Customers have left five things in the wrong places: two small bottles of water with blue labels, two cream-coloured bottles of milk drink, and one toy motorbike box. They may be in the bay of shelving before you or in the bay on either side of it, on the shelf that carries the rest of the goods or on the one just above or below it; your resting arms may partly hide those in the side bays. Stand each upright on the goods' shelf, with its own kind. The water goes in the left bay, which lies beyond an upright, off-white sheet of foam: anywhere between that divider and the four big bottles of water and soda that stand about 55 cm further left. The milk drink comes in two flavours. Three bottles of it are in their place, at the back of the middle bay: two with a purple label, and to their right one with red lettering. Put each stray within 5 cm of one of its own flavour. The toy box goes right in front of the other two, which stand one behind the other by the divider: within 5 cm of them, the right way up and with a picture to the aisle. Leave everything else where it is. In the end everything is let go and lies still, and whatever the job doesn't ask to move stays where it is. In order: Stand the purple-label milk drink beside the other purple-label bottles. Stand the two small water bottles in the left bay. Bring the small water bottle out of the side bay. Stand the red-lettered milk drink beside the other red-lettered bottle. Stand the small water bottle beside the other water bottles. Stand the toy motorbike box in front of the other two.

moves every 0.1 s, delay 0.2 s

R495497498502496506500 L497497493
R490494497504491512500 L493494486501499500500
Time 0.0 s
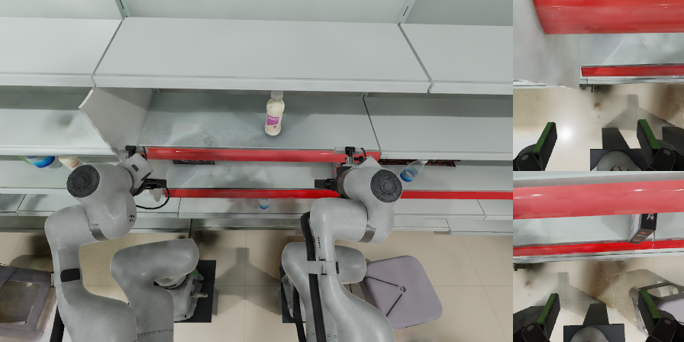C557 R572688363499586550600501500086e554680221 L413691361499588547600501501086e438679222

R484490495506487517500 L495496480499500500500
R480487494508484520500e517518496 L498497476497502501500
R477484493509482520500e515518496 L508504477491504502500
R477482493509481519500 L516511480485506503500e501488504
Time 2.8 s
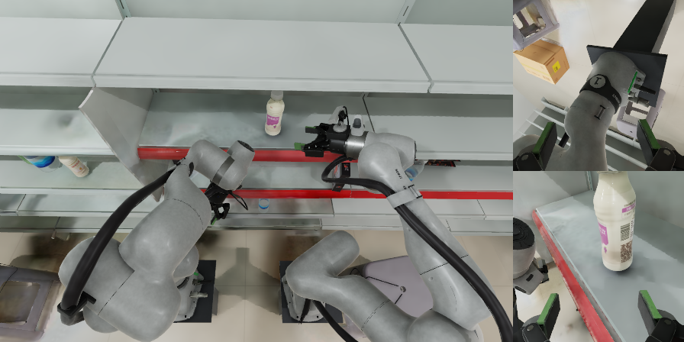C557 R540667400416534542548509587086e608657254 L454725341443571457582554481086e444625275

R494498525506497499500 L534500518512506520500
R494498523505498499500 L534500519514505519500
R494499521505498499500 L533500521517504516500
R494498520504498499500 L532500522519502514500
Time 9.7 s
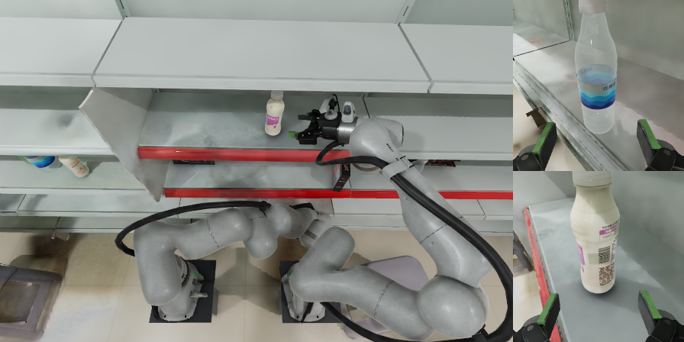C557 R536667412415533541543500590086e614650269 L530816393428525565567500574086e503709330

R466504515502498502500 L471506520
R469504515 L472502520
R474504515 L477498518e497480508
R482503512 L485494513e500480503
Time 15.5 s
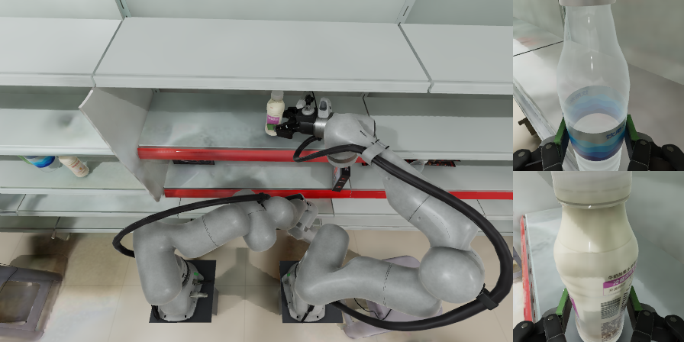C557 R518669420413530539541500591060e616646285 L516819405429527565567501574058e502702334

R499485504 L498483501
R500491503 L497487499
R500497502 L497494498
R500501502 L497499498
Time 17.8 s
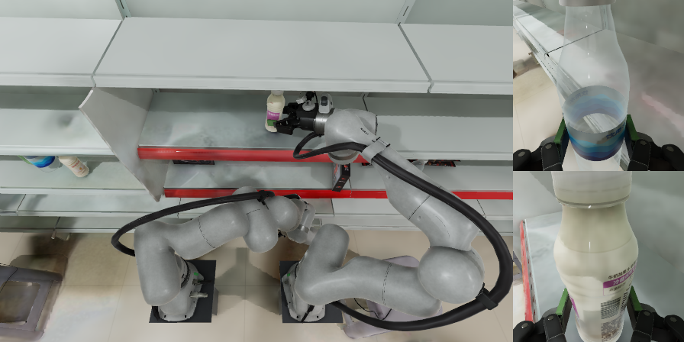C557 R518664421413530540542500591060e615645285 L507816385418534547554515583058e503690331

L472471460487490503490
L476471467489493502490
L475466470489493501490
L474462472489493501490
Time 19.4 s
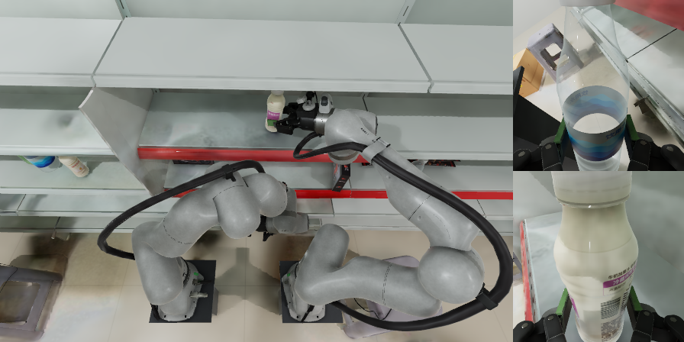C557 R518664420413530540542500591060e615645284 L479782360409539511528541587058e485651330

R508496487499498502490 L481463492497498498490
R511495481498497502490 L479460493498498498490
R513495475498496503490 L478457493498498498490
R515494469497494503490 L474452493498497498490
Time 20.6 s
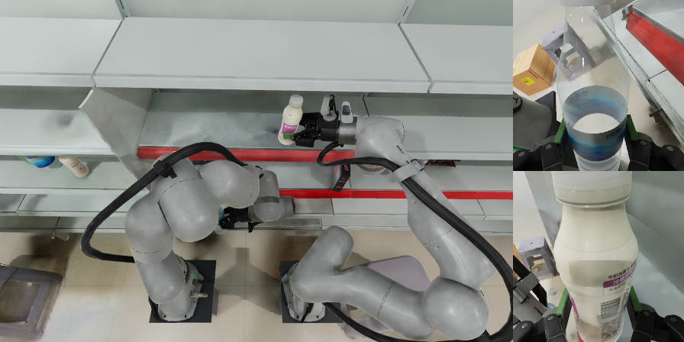C557 R530660401407525525527504596060e618656268 L462755357410544503522541589058e460629320

R517499471497496502490 L478462498
R519502471498497501490 L477460499502498497490
R520506470497497501490 L475458499502498497490
R523510466497496500490 L470454499503497497490
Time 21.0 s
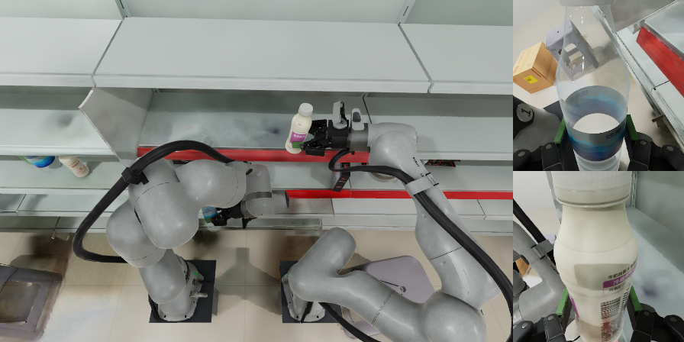C557 R536660391405525520521504598060e617661260 L455746357411546500520539590058e450624314

R517507475497497501490 L476463500502498498490
R517511476497498501490 L475461501503499497490
R518516476497498500490 L473459501504499498490
R521522473497497499490 L469455502505499498490
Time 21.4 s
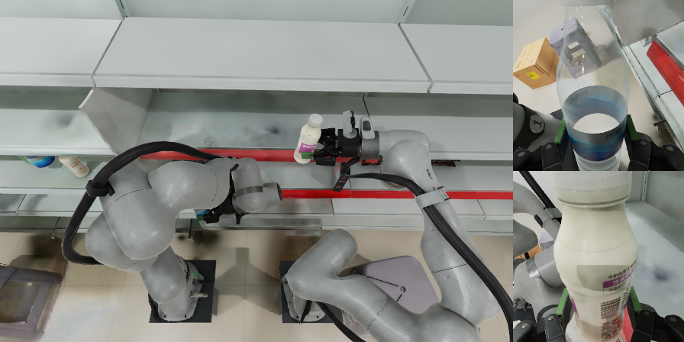C557 R544662381405526515517504599060e615667253 L447737356413548497517536592058e438620307

R516516480497498500490 L475462504504500498490
R516519482 L473461504505500498490
R516524483498498500490e495515486 L470459503505499498490
R518531481e494515485 L465455503506499498490
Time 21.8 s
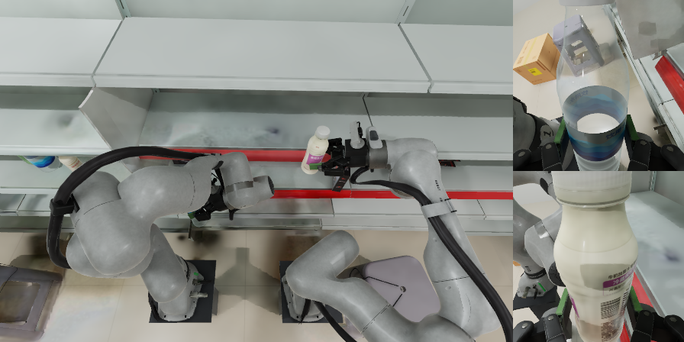C557 R549668375405529512514506599060e613670249 L441729355414551495514534593058e428619300

R513523486 L473462504505500498490
R512524487500499501490 L471461503506500498490
R512528487 L469459502508499498490
R513535487500499500490 L464456501509499498490
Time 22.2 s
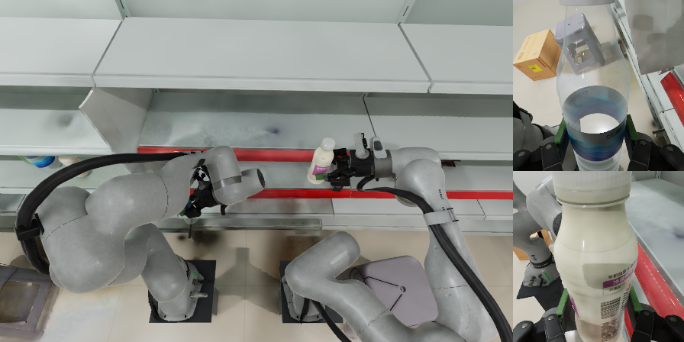C557 R556677370405531509512507599060e612674245 L433720354416554493511530595058e415621291

R509526490 L471463502507500499490
R507528492 L470463500508500498490
R506531493501500501490 L467461498508499499490
R507538493 L462457498509498499490e467529451
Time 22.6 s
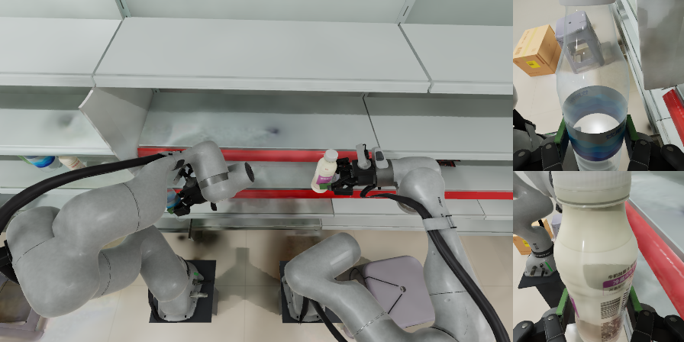C557 R560686367406532508511507599060e610676242 L426713353417556493509525596058e406624283

R504528494 L470464500508499499490e475524460
R502530497502501502490 L468463498509499499490
R500534499503502502490 L465462495510499500490
R499541501503503502490 L460458493511498500490
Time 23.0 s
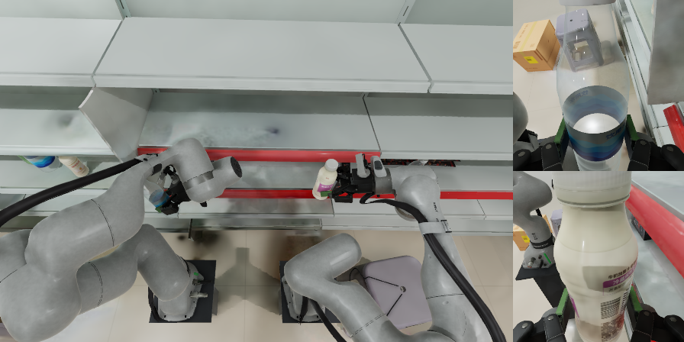C557 R563697365406532508510506599060e609678241 L418706351419559493506519598058e397630273

R498531502502503502490 L468465496509499500490
R494532506502504502490 L466467493510498500490
R492535510502505501490 L463467491511498500490
R490543513502506501490 L457465488511497501490
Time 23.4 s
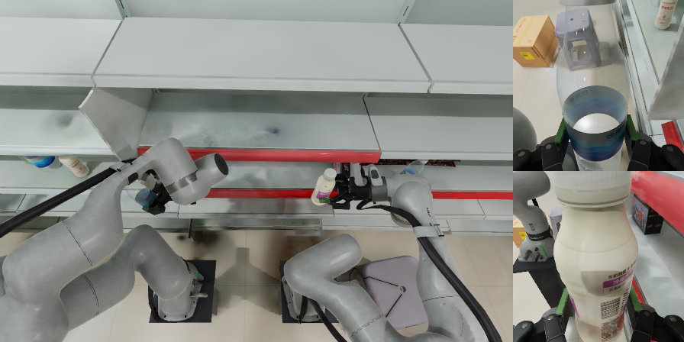C557 R564707364405531509510504599060e609680240 L409699349421561495503512599058e390639263

R491533510501505501490 L466470491509498501490
R487532513501506501490 L463473489510498501490
R484533517501507501490 L459475488510497501490
R480539521501508500490 L452475486511496502490
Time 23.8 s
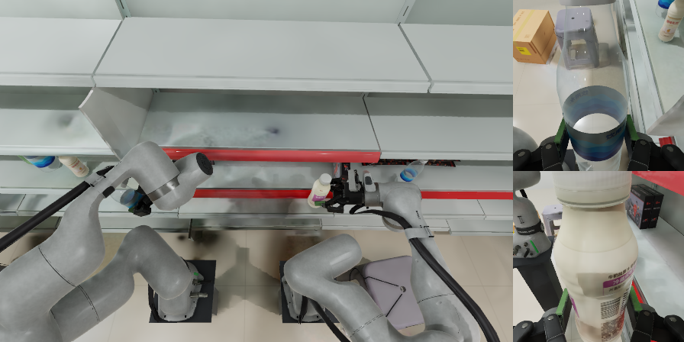C557 R562718367406531513514501599060e609681240 L400694345422563496499505600058e384649255

R475538523501508501490 L448478486511495501490
R473535525500508501490e516498517 L445482487511495500490
R472532526500508501490e519500520 L444484488510495500490
R472526527500509501490 L444488491509496500490e504555469
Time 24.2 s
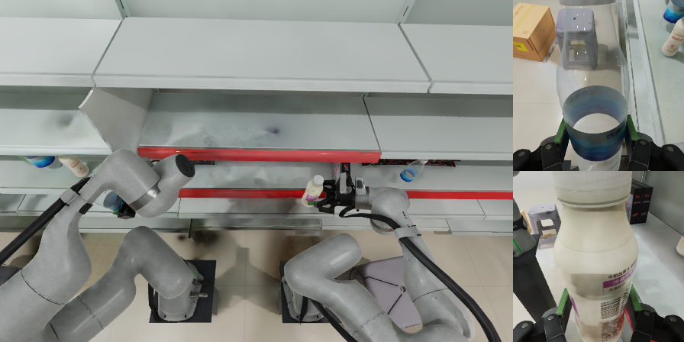C557 R558728372407530520521500598060e611681242 L388691342423564497494497600058e380661247

R472521528500509501490 L444491494508497500490e508550472
R472518527500510501490 L444493497508498500490
R473514528499510501490 L446496504507501501490
R474510528499510501490 L448499510506503501490e518531479
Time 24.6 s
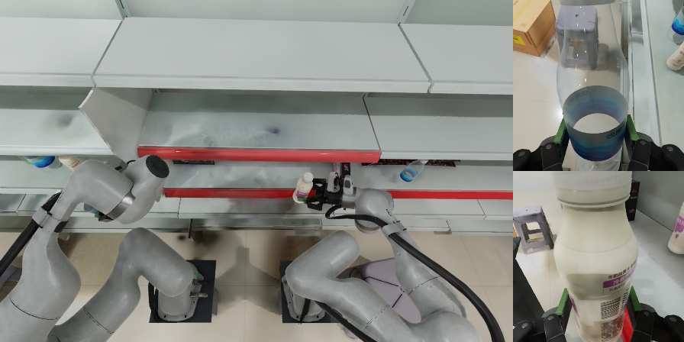C557 R550736382408528529530499595060e619683249 L372692340426567496488491599058e379677239

R475508528499510500490 L449500513504505502490e523522479
R477505529498510501490 L451502516502507503490
R478502530498511501490 L452503518501508504490
R480500531497511502490 L454504521500510504490e526501485
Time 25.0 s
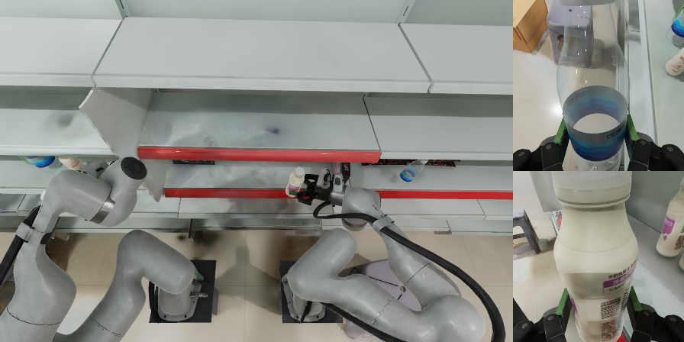C557 R544738390411527536537498593060e625684257 L361697344428570500490489599058e381685235

R482498532497512502490 L458507526500513504490e527497486
R483498533498512502490 L459508526499514505490
R484497533498512502490 L460508523498514506490
R486498534498512502490 L463511525498515506490e524483491
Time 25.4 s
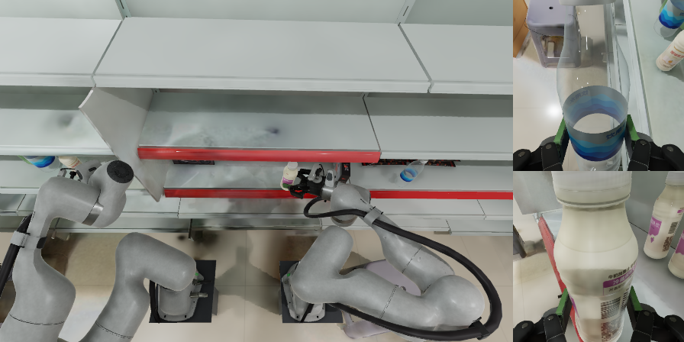C557 R538740401415529545546498589060e632685270 L350706352430571510504490599058e386689231

R488498535498512501490 L465513528498517506490e523478493
R492499533498511501490 L467510523498515506490
R495499534498511501490 L468511521498515507490
R498499536498512501490 L470513524499517507490e518473498
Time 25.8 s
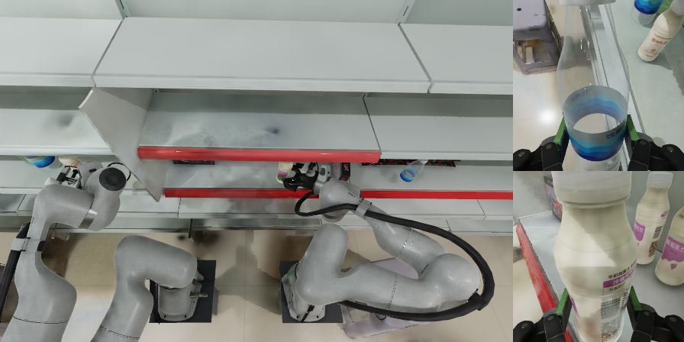C557 R534740409420529552554498584060e636686282 L346714361433572521519490598058e389689229

R500499530498510501490 L473508520500515507490e517470499
R501499530499510501490 L474511519501516506490
R502499531499510500490 L472514519501518507490
R503500533499511501490 L473516523503520507490e504486502
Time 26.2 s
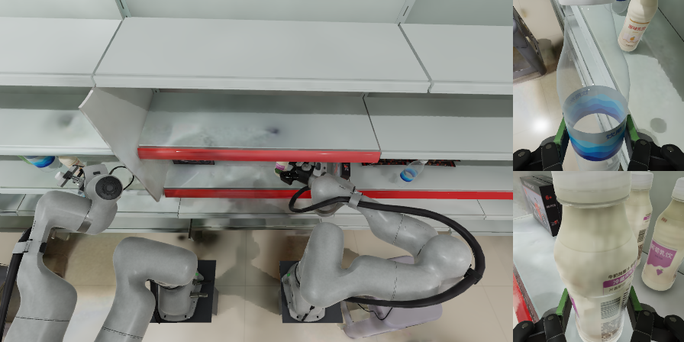C557 R533740418424530558561499579060e638686295 L344722369438571533537489592058e392687228

R503500533499511501490 L475517525505522507490e498490503
R503501531499510501490 L477513524506522508490
R504501529500509501490 L479510523506522509490
R505502525500508501490 L481505523506522511490
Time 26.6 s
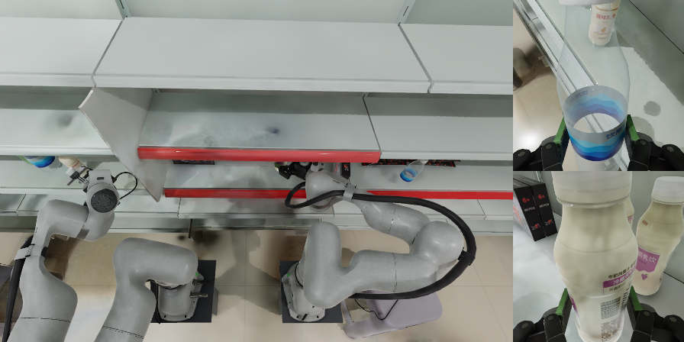C557 R533741426429531564567499574060e638687305 L345730378447568550556485581058e393686228

R506504523500507501490 L484502525507522512490e481500509
R506506518500507501490 L486500527508521512490e477500511
R506508515500506501490 L488500527508521513490
R505510511500505501490 L489499527508521514490
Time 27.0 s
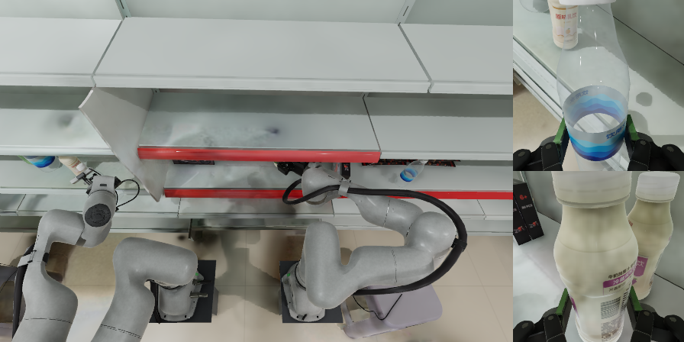C557 R534743433433531567571499571060e638689313 L347735386457562566574482564058e390689229

R504511507501504501490 L491498527509521514490
R504509505502503500490 L492497527510521515490
R504505505503503500490e500509504 L493495528511521515490e467513521
R504500505503502499490e500504503 L494494531512520515490e464519524
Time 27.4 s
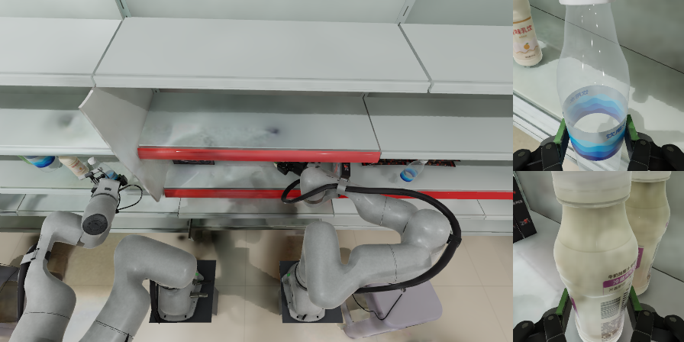C557 R534747435434531568572502569060e638692315 L351737394470552580588484544058e383692233

R504500504502503499490 L496493535513520514490
R505500504 L496491537513519514490
R505500504 L497490539513517513490
R505500504 L495489536512514512490
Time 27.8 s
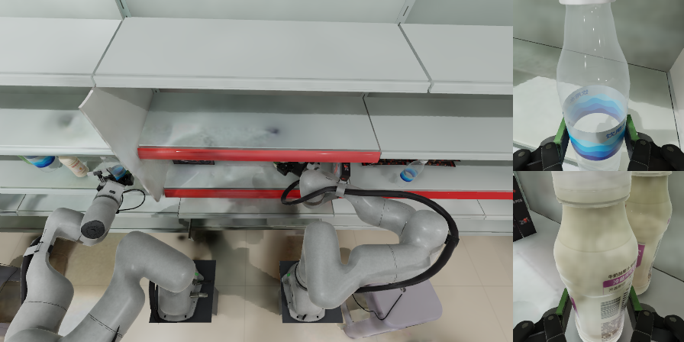C557 R534748435434530569572501569060e638695316 L357738403484542589597489522058e374695240

R505500504 L493488532512512511490
R504500503 L487488521510507509490
R503500502 L483493516509504508490
R503500501 L482498511508503507490
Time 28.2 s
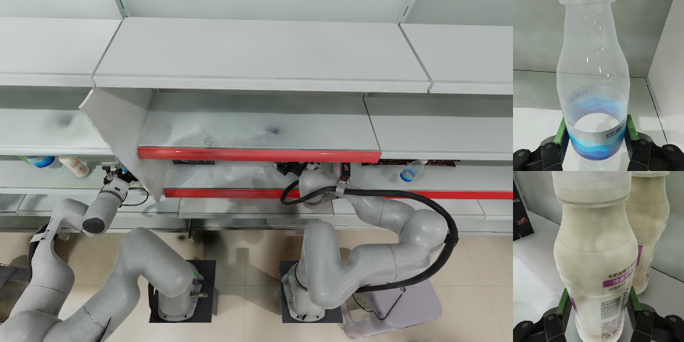C557 R534748435435530570573500568060e638695316 L363738414497533594600494505058e364701249

R502500500 L481498507507502507490
L480500504506501506490
L479500502505499505490e502522501
L478500500504499505490e504521499
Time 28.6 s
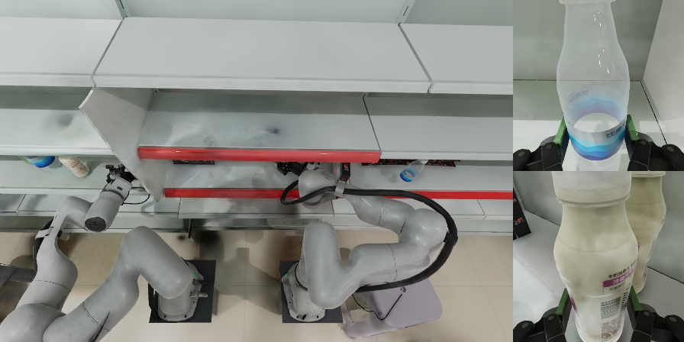C557 R535748436436530571574500567060e638695317 L365740417501529596600496500058e362707253

L478500499504498505490
L478500499504498504490
L477500498504497504490
L476500497504497503490
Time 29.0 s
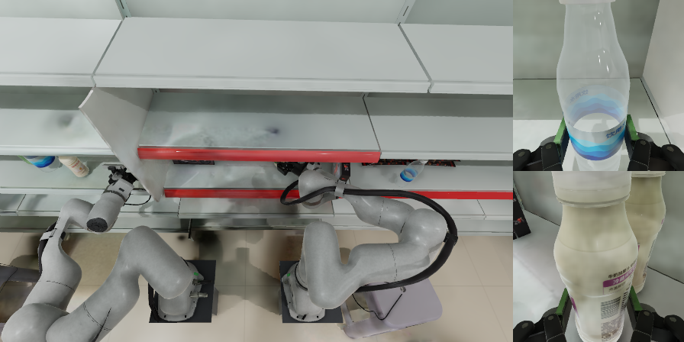C557 R535748436436530571574500567060e638695317 L365743418502529596600497499058e362710253

L476500497503497503490
L476500496502497504490
L476500496502497504490
L476500496501497504490
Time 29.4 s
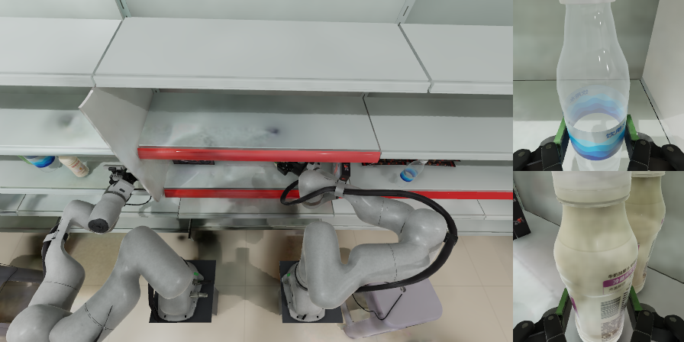C557 R535748436436530571574500567060e638695317 L365743418502527596600497499058e362714253

L476500496501497504490
L476500496501497504490
L477500496501497504490
L482500496501498503490
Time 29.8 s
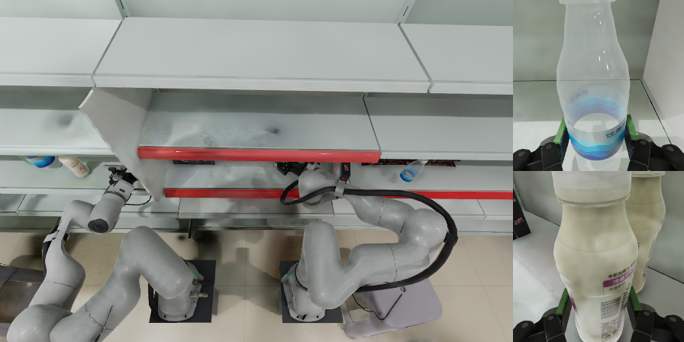C557 R535748436436530571574500567060e638695317 L364743418501527596600498499058e362714253

L488500497
L495499499
hold
L503499501
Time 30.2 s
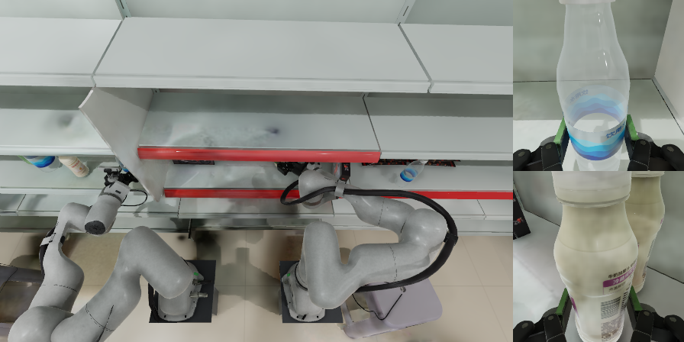C557 R535748436436530571574500567060e638695317 L359743417499526597600500501058e363715253

L503499501
R500500499500499500526 L503499501500500500528
R500500499500499500526 L503499501500500500528
R500500499499499500526 L503499501500500500528
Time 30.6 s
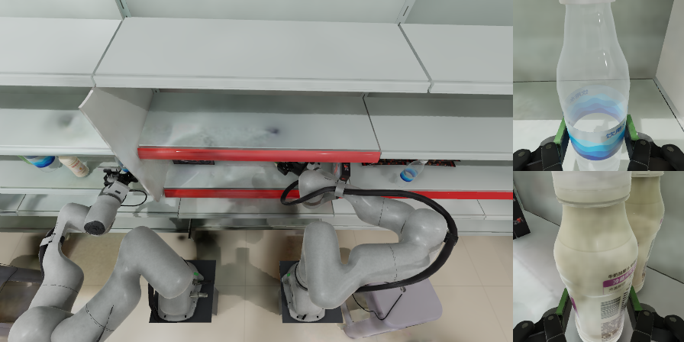C557 R535748436436530571574500567060e638695317 L359743417498526597600500501058e363715253

R499500499499499500518 L503500501500500500521
R497500499499499501509 L503500501500500500513
R496500499 L503501501
R497500499 L503501501
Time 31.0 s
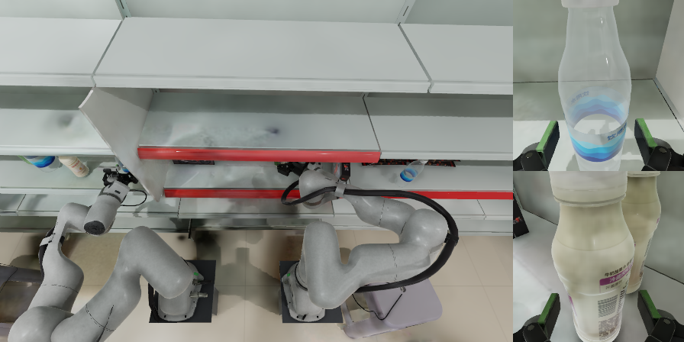C557 R536748436436530571574499567085e638694316 L359743417498525597600501501084e363715253

R498500500 L502501500
hold
hold
L500502500
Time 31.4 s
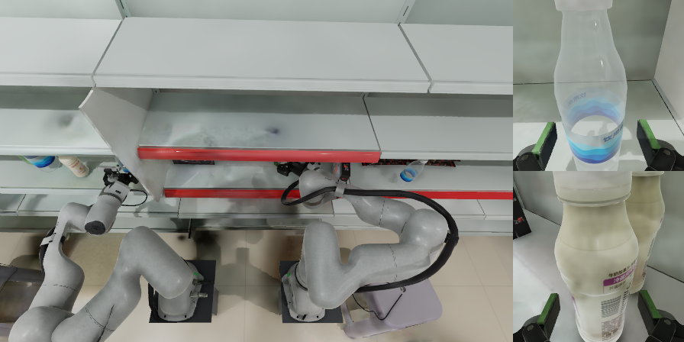C557 R535748436435530570574500568086e638694316 L359743418499525597600501501086e363715253

L500502500
hold
R506498494 L500500490
R512497487 L500499481
R521496479 L501498470
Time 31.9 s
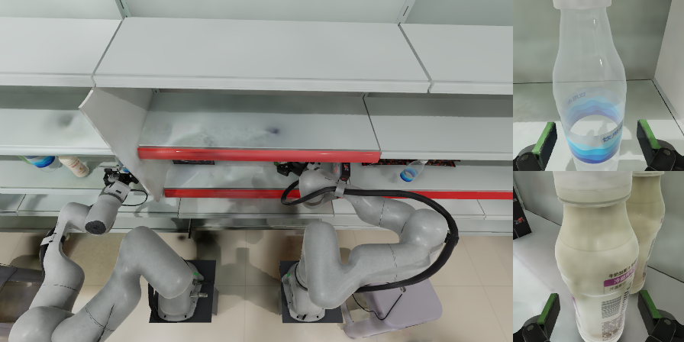C557 R535748436435530570574500568086e638694315 L359743418499525597600501501086e363715252

R527495472 L503498461
R526494468501499498500 L502499457
R522493465502498497500 L500500458
R512492459503492494500 L490502460498500500500
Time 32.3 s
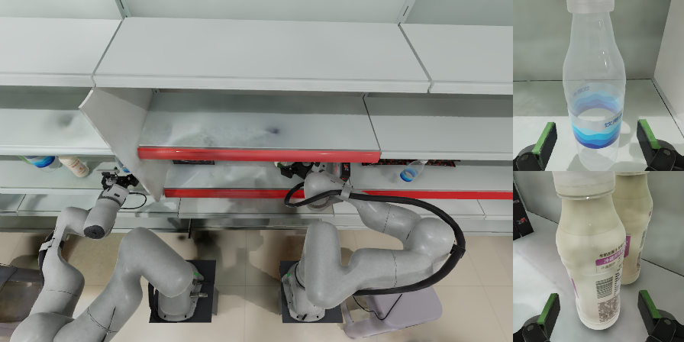C557 R541747431435530570574503567086e639694307 L359742412497524597600500503086e366714248

R504492454503488492500 L482503463499499500500
R501493453502485491500 L471503468499499500500
R500496453501485491500 L462504473500498499500
R501499459501487491500 L460504478500498499500
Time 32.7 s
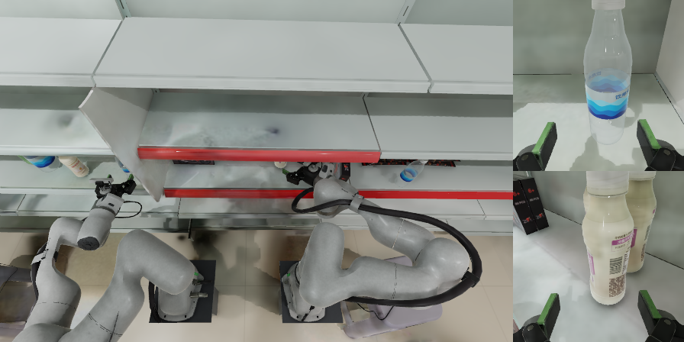C557 R544744420431530566569501573086e638690290 L355741402495523597600501505086e371709242

R504501461500487491500 L457504484501498499500
R506503461500487492500 L454502487501498499500
R508503467500489493500e484487462 L460502491501499499500
R514504465499490493500 L459501494502499500500
